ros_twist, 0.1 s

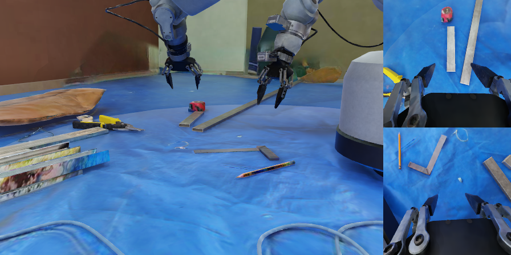R 252 -20 101, 19 33 -93, 87 -50 0, 70. L 530 -27 133, 14 -56 -82, -97 -24 0, 84. Camera -7 979 266, 44 -87 -23, -89 -45 0

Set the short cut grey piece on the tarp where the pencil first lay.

finished: true
